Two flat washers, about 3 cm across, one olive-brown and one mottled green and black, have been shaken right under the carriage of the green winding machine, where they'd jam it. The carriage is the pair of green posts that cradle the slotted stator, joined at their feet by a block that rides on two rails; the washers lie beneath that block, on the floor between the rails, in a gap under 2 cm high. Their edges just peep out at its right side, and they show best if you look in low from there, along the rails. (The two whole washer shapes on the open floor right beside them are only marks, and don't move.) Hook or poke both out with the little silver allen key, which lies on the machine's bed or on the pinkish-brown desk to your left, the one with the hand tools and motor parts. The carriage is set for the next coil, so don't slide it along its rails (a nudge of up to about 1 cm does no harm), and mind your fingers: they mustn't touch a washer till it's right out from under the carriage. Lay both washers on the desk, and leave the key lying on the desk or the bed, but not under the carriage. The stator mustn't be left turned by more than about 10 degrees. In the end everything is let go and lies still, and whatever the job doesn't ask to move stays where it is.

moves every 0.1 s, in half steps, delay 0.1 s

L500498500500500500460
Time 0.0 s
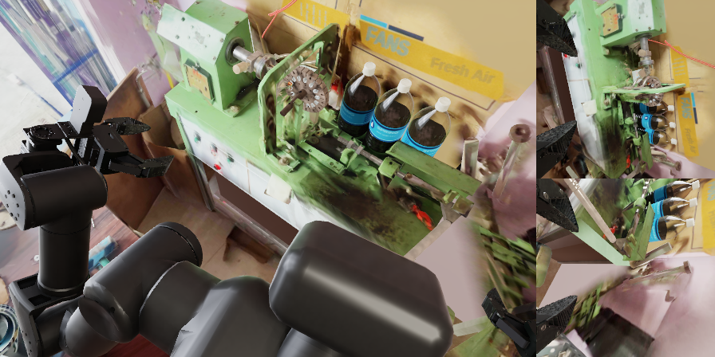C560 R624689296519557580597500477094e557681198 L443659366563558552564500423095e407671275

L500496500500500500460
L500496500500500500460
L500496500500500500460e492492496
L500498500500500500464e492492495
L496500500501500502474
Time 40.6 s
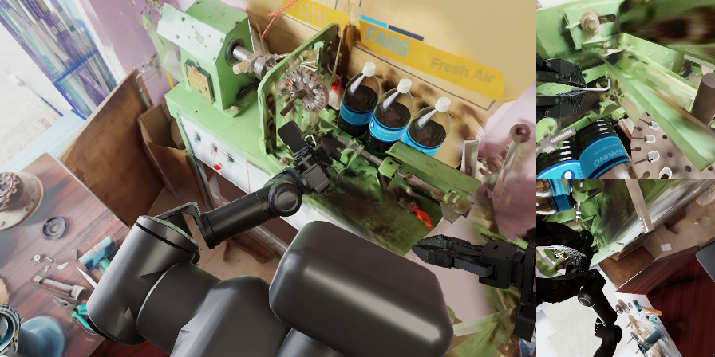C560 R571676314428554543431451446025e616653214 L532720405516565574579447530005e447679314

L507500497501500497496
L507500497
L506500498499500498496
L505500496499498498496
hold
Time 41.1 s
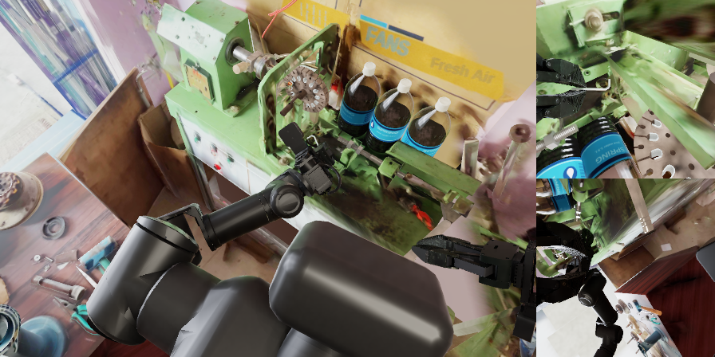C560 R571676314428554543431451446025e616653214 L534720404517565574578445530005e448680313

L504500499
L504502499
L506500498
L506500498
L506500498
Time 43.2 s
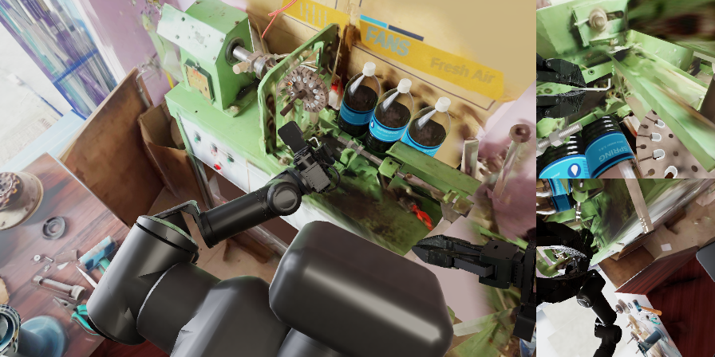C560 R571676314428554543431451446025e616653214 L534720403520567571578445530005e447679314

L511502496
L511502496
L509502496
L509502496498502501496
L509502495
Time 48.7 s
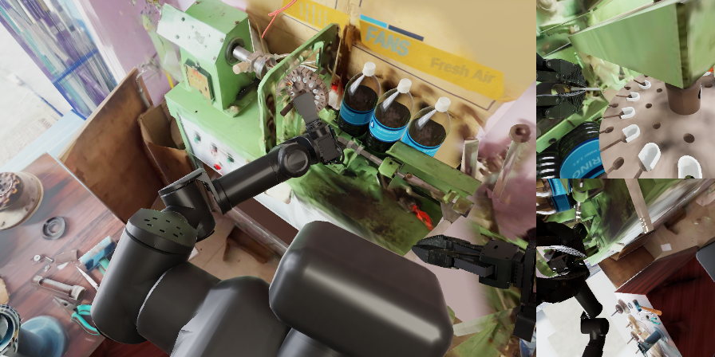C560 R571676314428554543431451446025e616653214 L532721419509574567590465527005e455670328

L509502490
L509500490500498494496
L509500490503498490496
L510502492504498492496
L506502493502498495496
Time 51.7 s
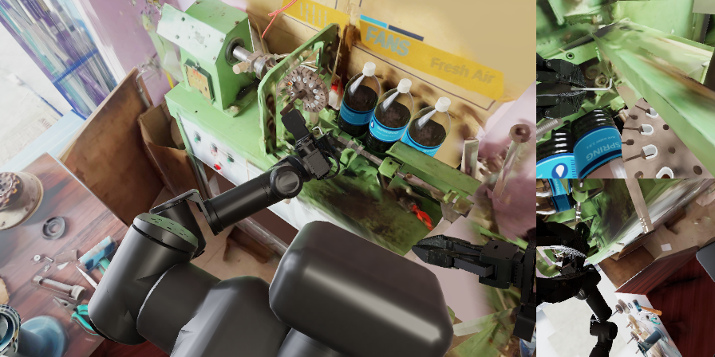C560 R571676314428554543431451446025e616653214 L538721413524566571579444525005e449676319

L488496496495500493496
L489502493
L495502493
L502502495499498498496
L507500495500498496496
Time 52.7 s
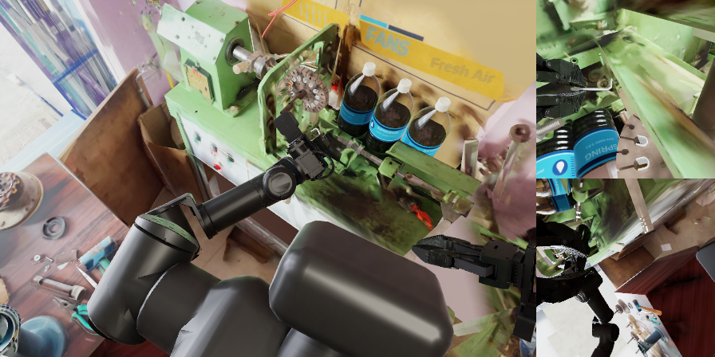C560 R571676314428554543431451446025e616653214 L537721411528566570575439527005e447677317

L509500495
L510500492501502497496
L510500492
L508500493
L507500495499502498496
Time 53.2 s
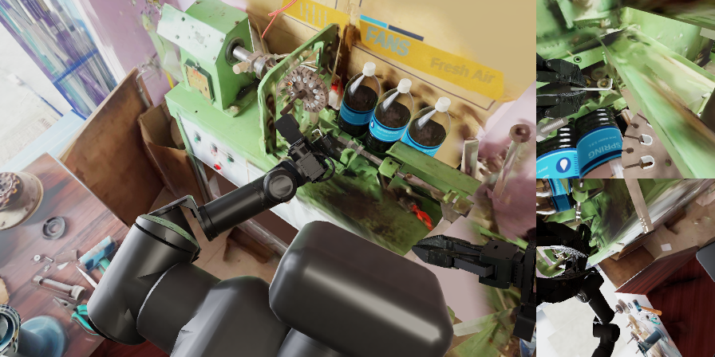C560 R571676314428554543431451446025e616653214 L538721411529565571574438526005e447678316

L508500493
L508500493500504500496
L507500495
L507500495
L507500495
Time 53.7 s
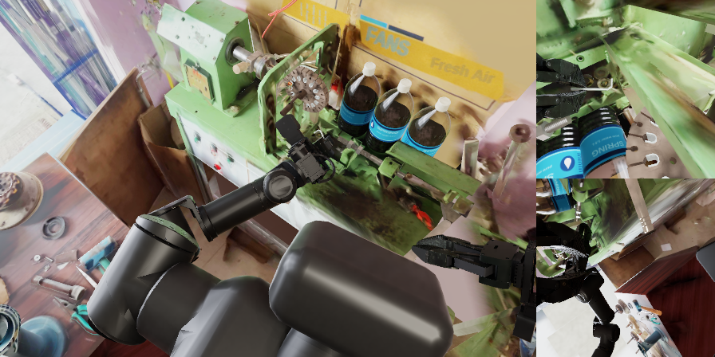C560 R571676314428554543431451446025e616653214 L539721410531565570574438525005e447678316

L507498495
L507498495
L505498496
L505500496
L506500498
L504500499
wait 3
L493482494494508502496e480488514
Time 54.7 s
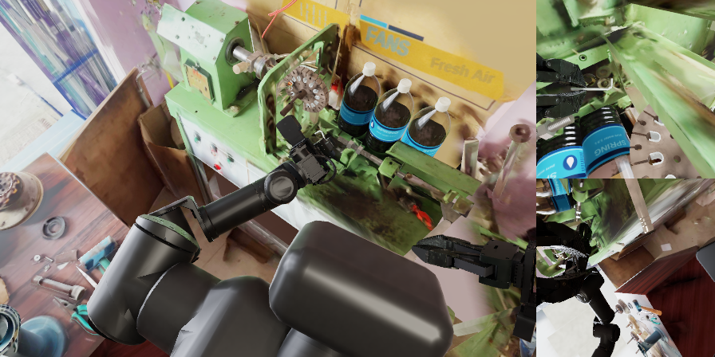C560 R571676314428554543431451446025e616653214 L539721409531565570574438525005e445677317

L478446474485524512496e445468536
L466426472489528517496e436460539
L480438497503514507496e463476522
L494478502
hold
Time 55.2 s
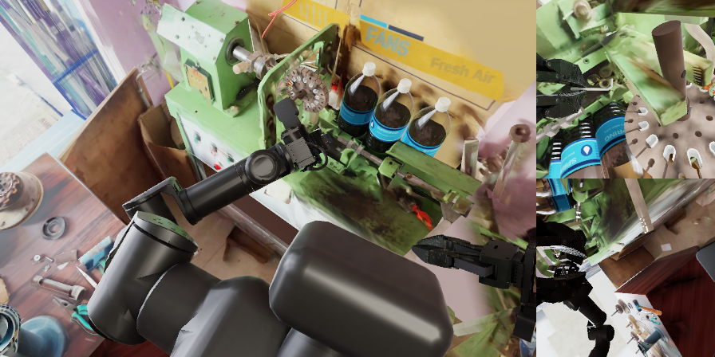C560 R571676314428554543431451446025e616653214 L536712404535572560582446517005e437672322

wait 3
L497504486504508509496e493496503
L490520444512524532496e478490504
L474538401523540555496e463484503
L459546379529548566496e453480500
L449542387528544562496e455480500
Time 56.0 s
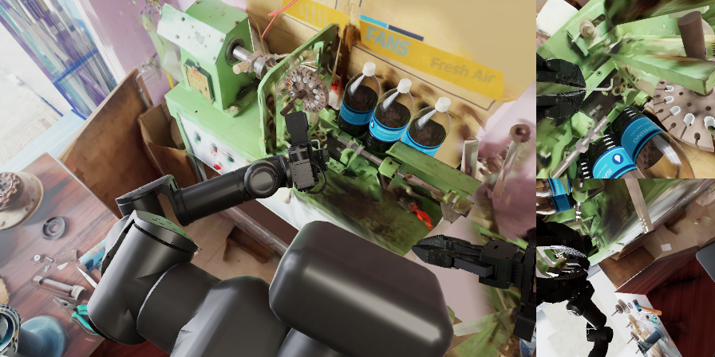C560 R571676314428554543431451446025e616653214 L530717388524573564597476490005e432670323

L462528422517530540496e470486500
L485512465506512517496e487492500
L495502493
hold
hold
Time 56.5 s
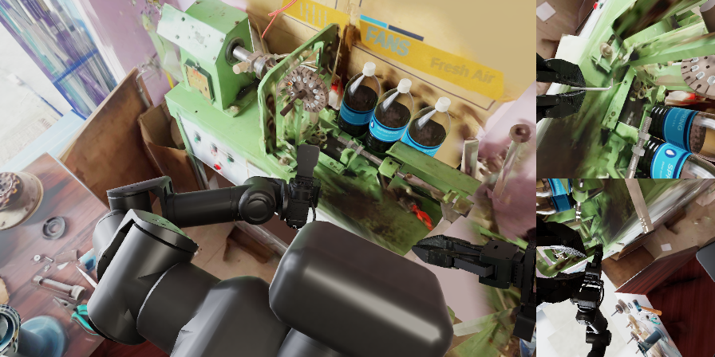C560 R571676314428554543431451446025e616653214 L525721378520572567597495477005e428668322

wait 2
L501516502e500504496
L500546500e504512488
L499560496e504514483
L497542493e500508489
L499514496
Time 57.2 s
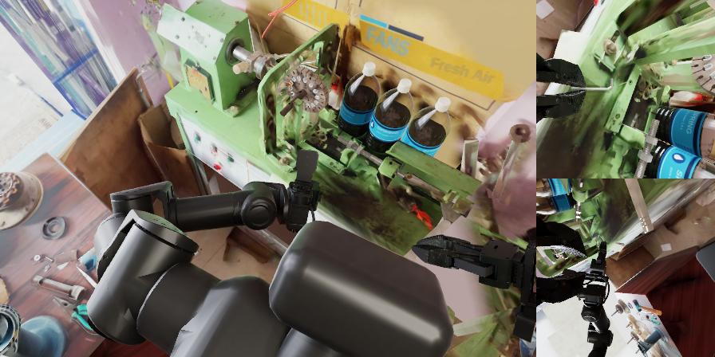C560 R571676314428554543431451446025e616653214 L525729379519572567597495477005e428669321

hold
hold
hold
L499500498500500500535
L499496498500500500535
L499496498500500500529
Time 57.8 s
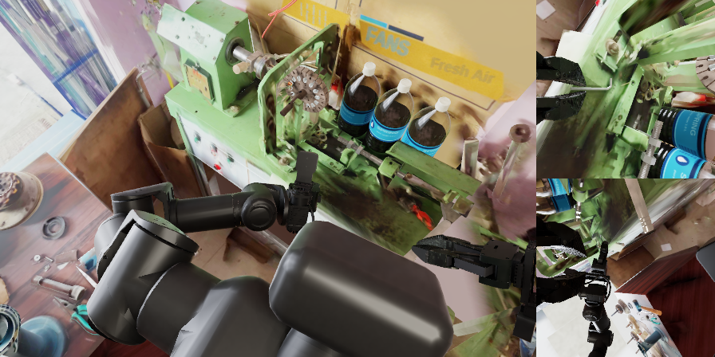C560 R571676314428554543431451446025e616653214 L525728379520571567597495477026e428669321

L500498500500500500512
hold
hold
hold
L498488501e495494504
L497464499e494486513
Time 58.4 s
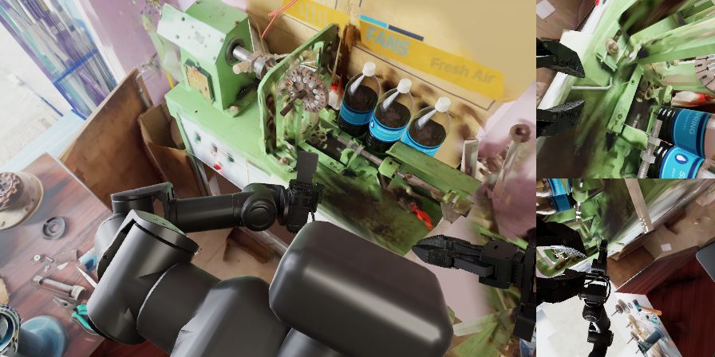C560 R571676314428554543431451446025e616653214 L525728378519572567597495477038e428669321

L500454500e493484515
L503470501e497490510
L501490502
hold
hold
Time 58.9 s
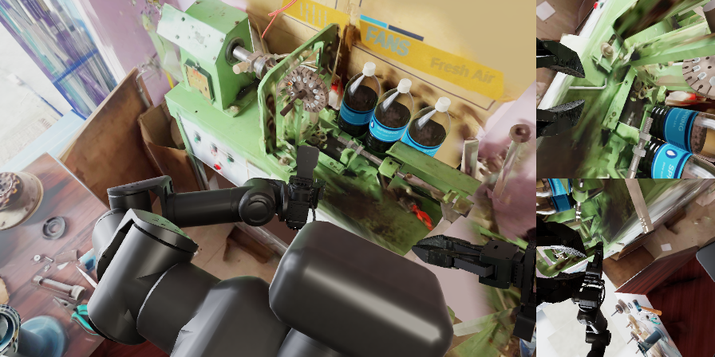C560 R571676314428554543431451446025e616653214 L525722378520571567597495477038e428667323

hold
L501498504e503500501
L509492518503504501500e508502504
L520486537505510502500e518502508
L526478559506512504500e528504511
L529476570507512506500e535504515
L526474576504514505500e540502517
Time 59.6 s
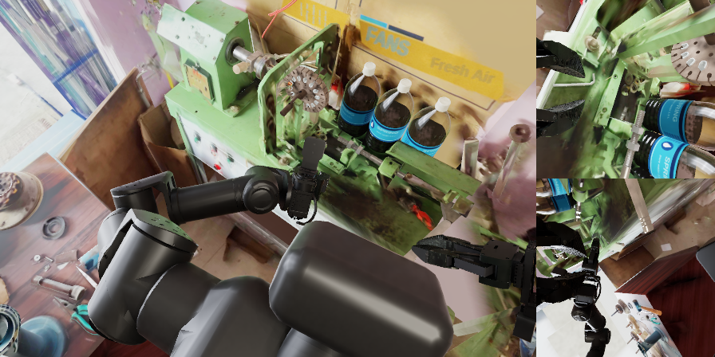C560 R571676314428554543431451446025e616653214 L529719387523570567595500468038e432667325

L523476573500516506500e540502517
L516478571498514507500e545500517
L512484560494514507500e545498517
L504490545489514506500e542496516
L502492533486512503500e540496515
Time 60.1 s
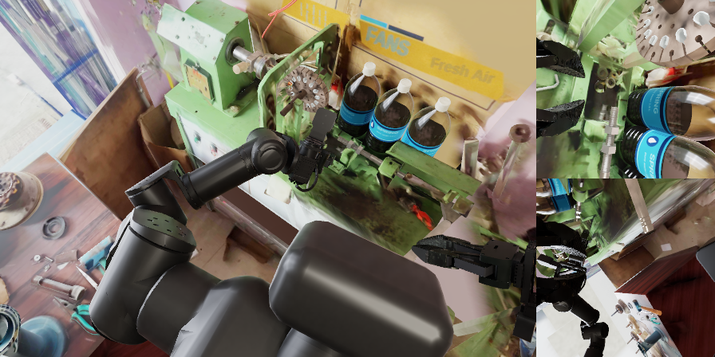C560 R571676314428554543431451446025e616653214 L533717401528575560588505453038e442668329

L500496522484510502500e537496514
L498498511485508501500e532494511
L500498504489506500500e522496509
L501498502492504501500e515498505
Le510498503
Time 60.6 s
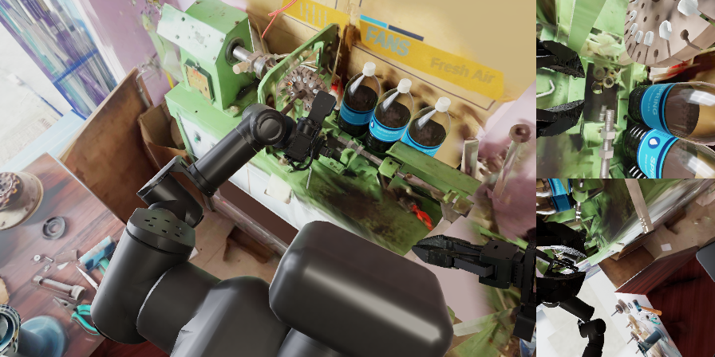C560 R571676314428554543431451446025e616653214 L533717403531582549584501446038e448667331

L503498503
hold
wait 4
L510516509e505494507
L530548534497500499500e519480523
L534570556e530466534
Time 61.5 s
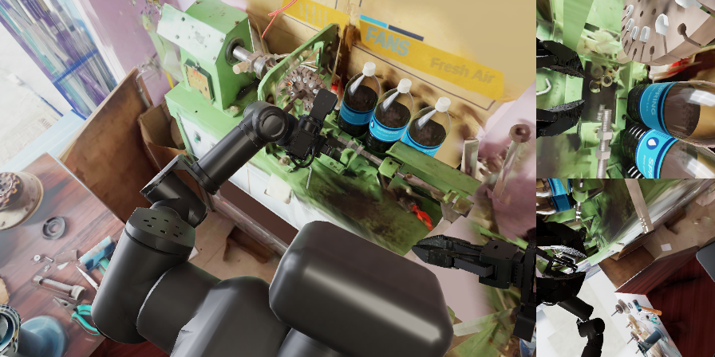C560 R571676314428554543431451446025e616653214 L537721406532582547584498446038e451665333

L515554558503500503500e526468531
L503522531e512484515
L498506507
L496504500
L496504500
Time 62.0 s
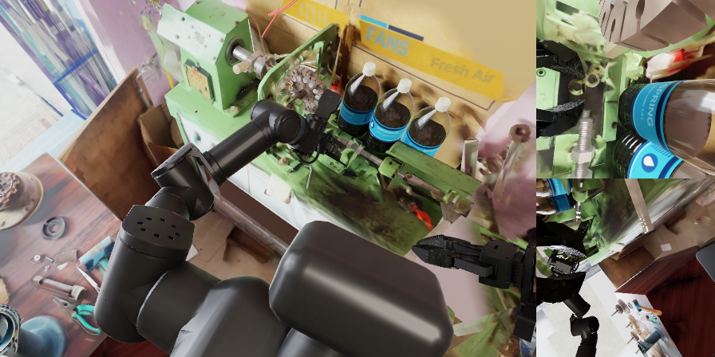C560 R571676314428554543431451446025e616653214 L539727413532581549584500446038e454661337

L496504500
L496504500
L496504500
L497504499
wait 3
L497502499500500500480
L497502499500500500480
L499504498498500501484
L499506496498500501492
L499506496498500501493
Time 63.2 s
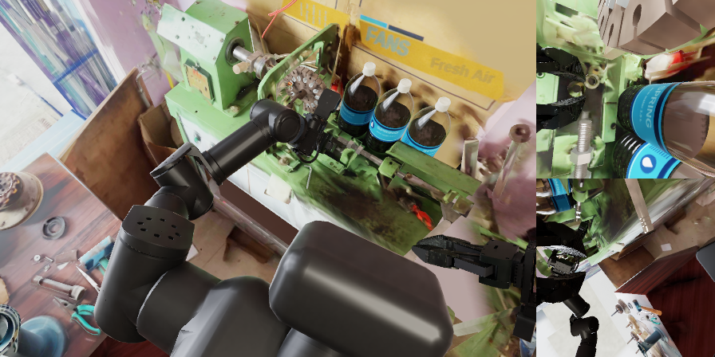C560 R571676314428554543431451446025e616653214 L539727414532581549584500446026e454661337

L499506496498500501493
L499506496
L499506496
L496494491
L493484488
L493476488
L496468491
L502474495
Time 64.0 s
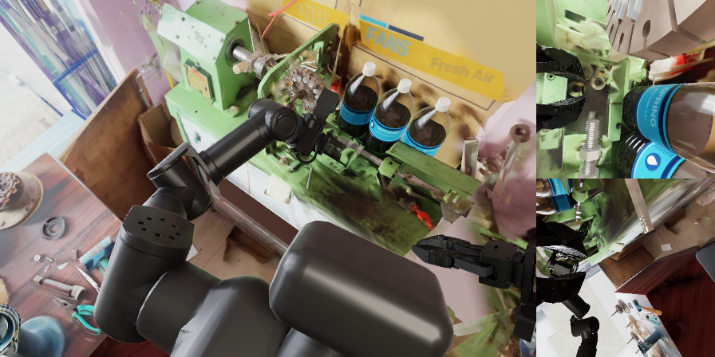C560 R571676314428554543431451446025e616653214 L536724411530583548584501446026e452661337

L502476493
L496474489
L493470488
L493470488
L498476490
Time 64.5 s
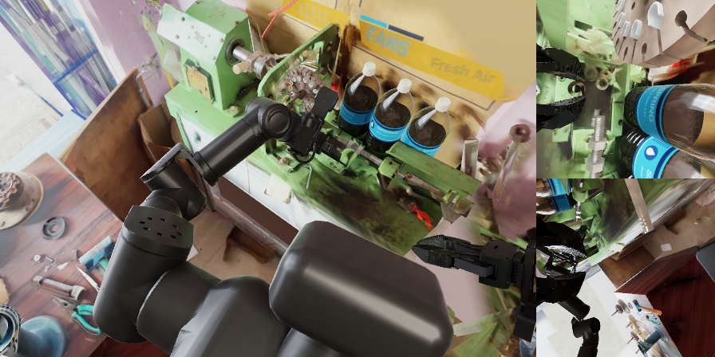C560 R571676314428554543431451446025e616653214 L534719407530583548584501446026e449662336

L500484496
L504490500
L505492502
L505492502
L505492502
L505492502
L505494502
L504496500
L504496500
hold
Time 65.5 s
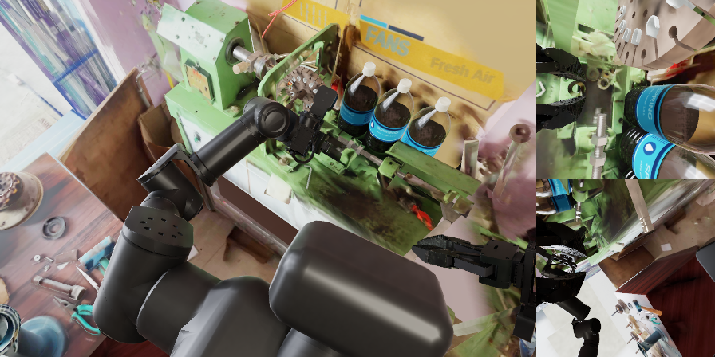C560 R571676314428554543431451446025e616653214 L534718407531582548584500446026e448662335

hold
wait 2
L495500493e489506493
L480502475501500497490e470514483
L460506451e443522468
L441510428499502498490e424524456
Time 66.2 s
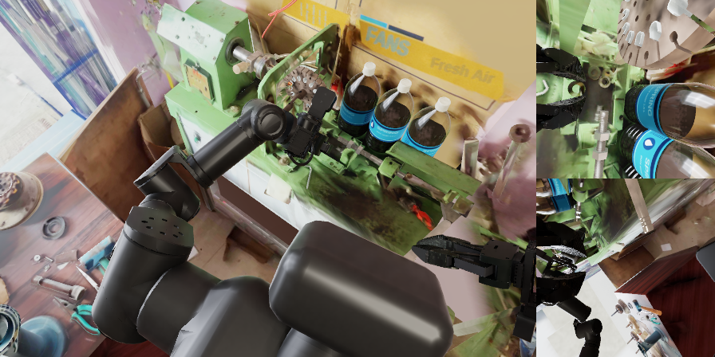C560 R571676314428554543431451446025e616653214 L532717403532581549584499446025e442664332

L437504411499506498490e413520449
L429498401499506503490e409512445
L435494394500508504490e414504447
L445490399501510504490e422496450
L455490414500510504490e436492460
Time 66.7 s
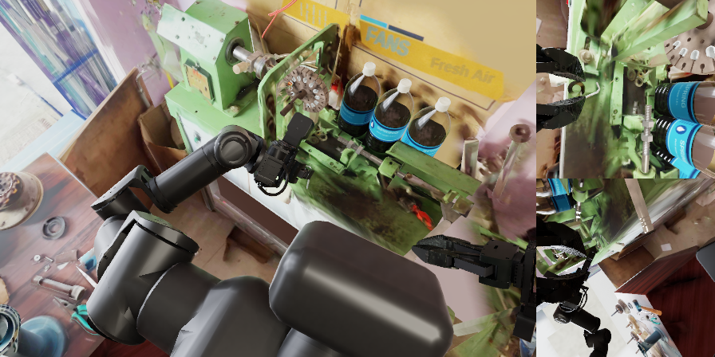C560 R571676314428554543431451446025e616653214 L517714379535581547580499441025e425666322

L470494443499506503490e460492474
L485500478e482496487
L493504494
L496502500
L497502499
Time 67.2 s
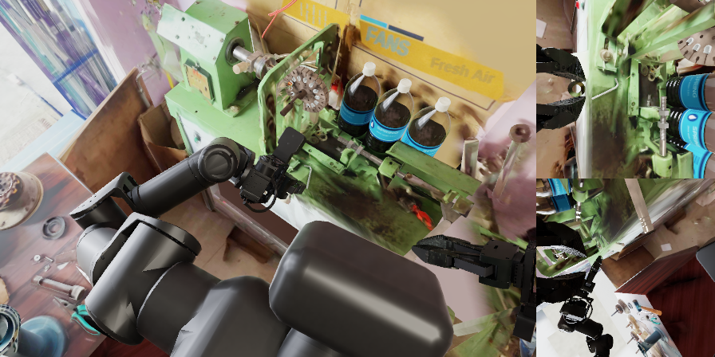C560 R571676314428554543431451446025e616653214 L514713372536582546579500439025e417666316

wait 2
L497506499e499502496
L495518498497494497490e495506487
L490534495491488493490e490512474
L482554492485484489490e486518458
L469570492482478485490e481520443
L453584490482472485490e475518428
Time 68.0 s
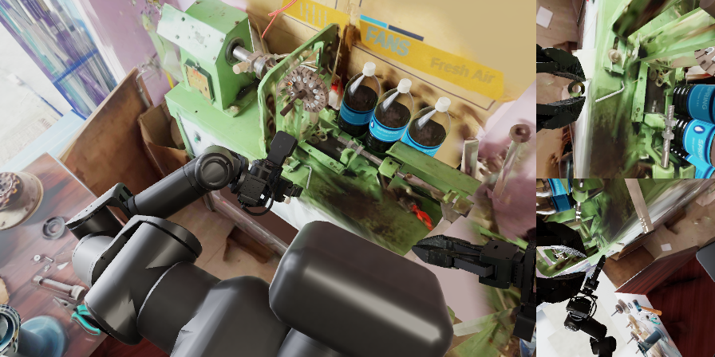C560 R571676314428554543431451446025e616653214 L511722372538582543585488448025e414668309

L434594489482470485490e471514417
L413604484484468487490e465508406
L385608483488464490490e461498397
L360610474492464495490e461488391
L332606467496466500490e460476387
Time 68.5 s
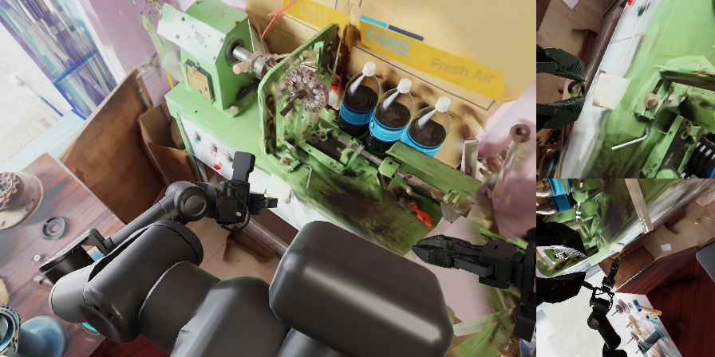C560 R571676314428554543431451446025e616653214 L489745371536581546593473475025e406668287

L311596451497470503490e460462387
L292582441501476508490e460450389
L282564430504482516490e463438396
L280544420505486519490e466428404
L290522412505492519490e471424412
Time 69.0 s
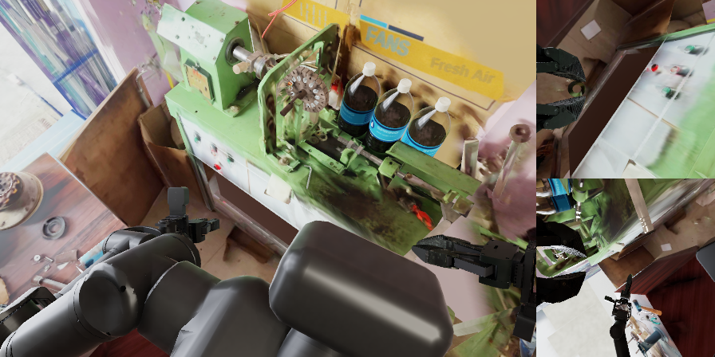C560 R571676314428554543431451446025e616653214 L440761359521580556598480491025e398657262

L305504408504498522490e478422423
L324490412502502523490e482424436
L352480419499506520490e487430449
L380478432498506518490e490440461
L413480449499504513490e495454474
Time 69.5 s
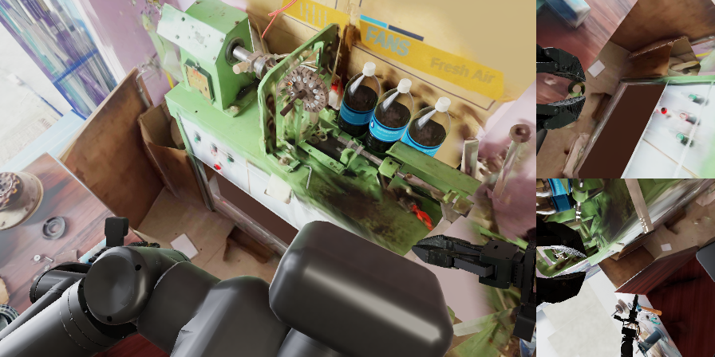C560 R571676314428554543431451446025e616653214 L401758340510581558599497487025e393641247

L449488466498502507490e496472484
L477496485e500488494
L492500496
hold
hold
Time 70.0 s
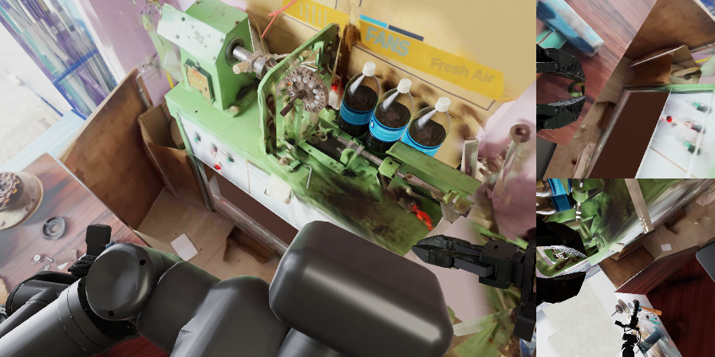C560 R571676314428554543431451446025e616653214 L395757336508582557599500486025e393637245

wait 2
L500514500e503512503
L504542505e509536512
L509550507e510542515
L511528507e506526511
L506508504
hold
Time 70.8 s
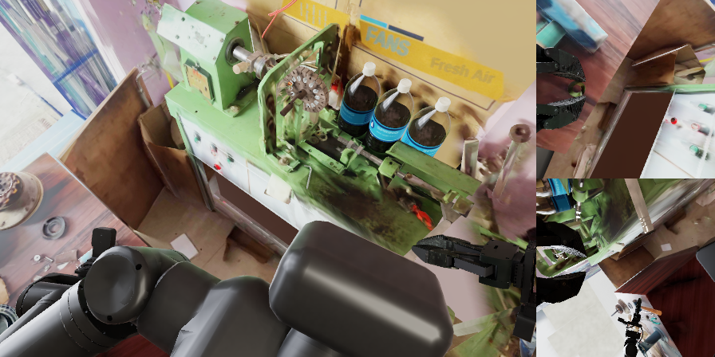C560 R571676314428554543431451446025e616653214 L395764337508582557599500487025e394642246

hold
hold
L502498499500500500514
L502496499500500500514
L500496500500500500512
L497498499500500500506
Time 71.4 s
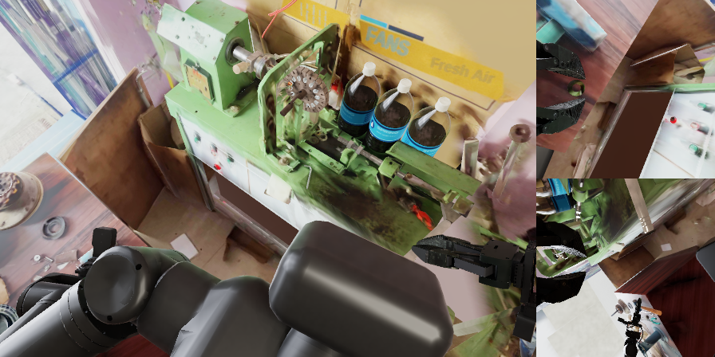C560 R571676314428554543431451446025e616653214 L396764337508582557599500486036e394642246

hold
hold
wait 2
L499486498e498490494
L497462497e493470488
L497456497e491464488
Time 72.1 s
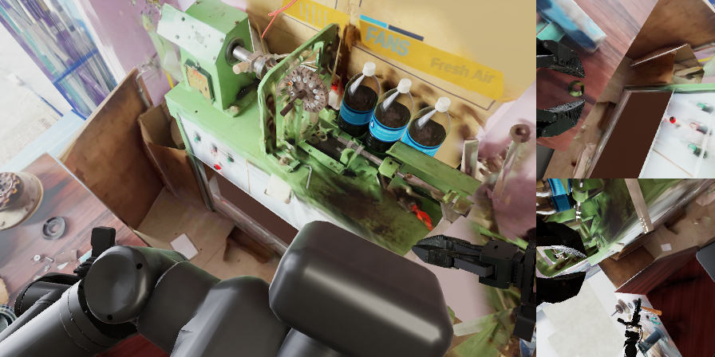C560 R571676314428554543431451446025e616653214 L396760337508582557599500486038e394640246

L497476497e495478493
L499494496
hold
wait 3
L511502507e501504502
L537506525500498496500e500516513
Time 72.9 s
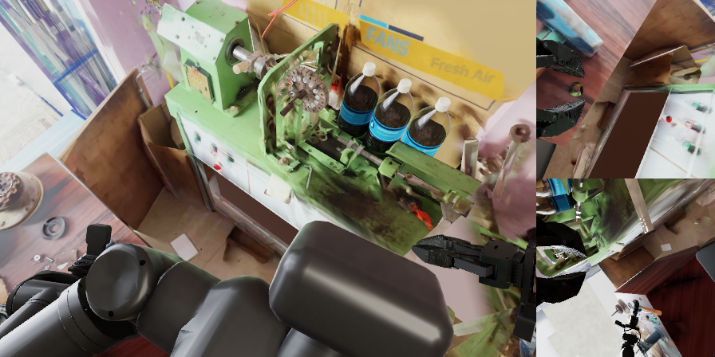C560 R571676314428554543431451446025e616653214 L395757336507582557599501487038e393638246

L578506554504500488500e500532528
L621504583506502483500e500548545
L656498602507502478500e502560561
L687484611506506476500e505566575
L709466614506510476500e508566589
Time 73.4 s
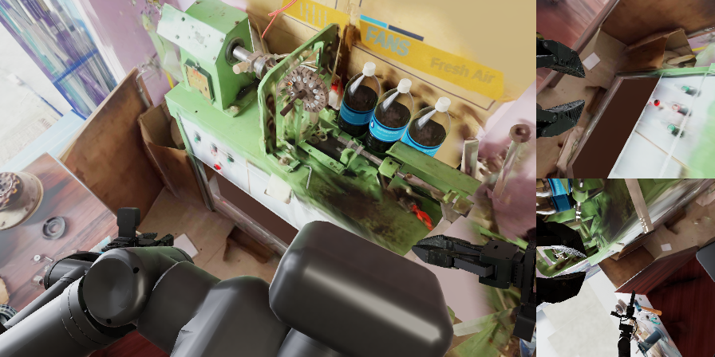C560 R571676314428554543431451446025e616653214 L424758354518579559598487487038e393648257

L723446611505516479500e513562602
L725426599504520482500e517554613
L718406585505524485500e519542619
L704392565507528491500e522528622
L681384545507530497500e524514621
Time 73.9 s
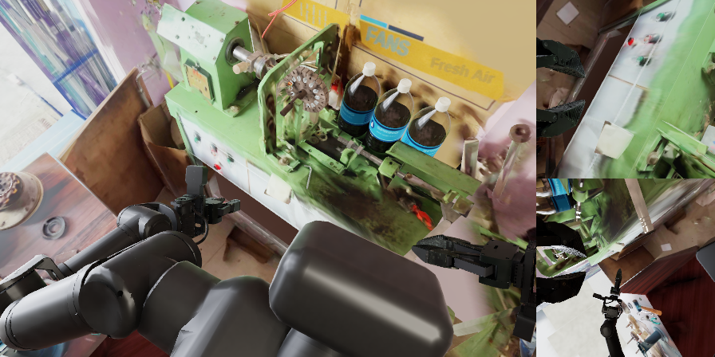C560 R571676314428554543431451446025e616653214 L476741375537574555593475472038e397659283

L654382528510530503500e523500618
L624386518512530508500e522486609
L596396507513530512500e520476599
L570404504516526515500e516468588
L545414500515522516500e512464572
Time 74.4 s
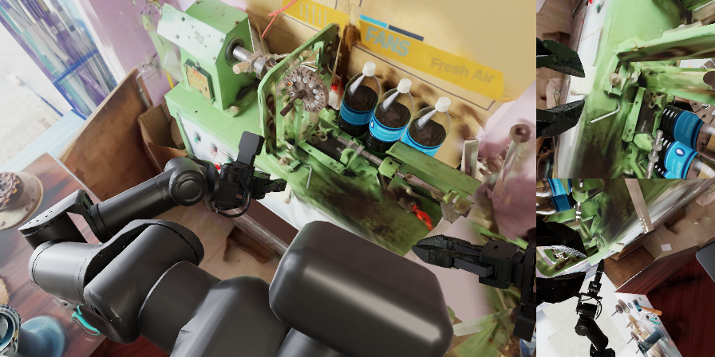C560 R571676314428554543431451446025e616653214 L504716378543574551585486449038e401657308

L529430498515520516500e509466559
L516442503514514514500e507468547
L508460499511510511500e506474532
L503474501507506506500e503484518
L502490499e501494508
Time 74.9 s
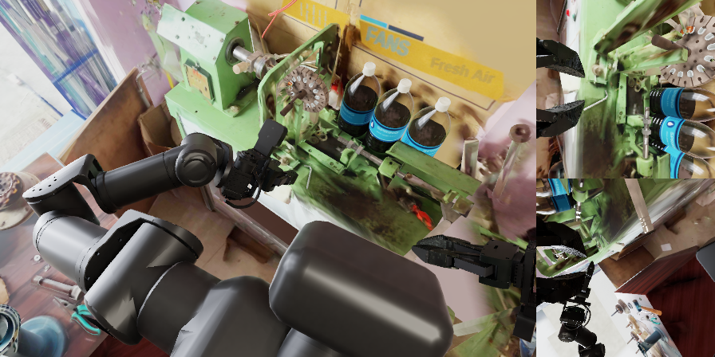C560 R571676314428554543431451446025e616653214 L508704377541574553579499439038e403650318

hold
hold
hold
hold
L502500506e503500503
L510508515497494497500e512508508
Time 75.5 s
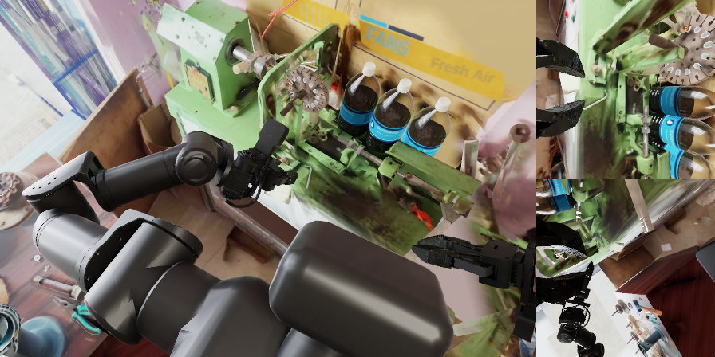C560 R571676314428554543431451446025e616653214 L508703377541574553579500439038e405651320

L519518529493486494500e525516514
L531528537490480491500e538524522
L543534546488478490500e552528530
L551538551486476492500e566526539
L560540557488474496500e576520548
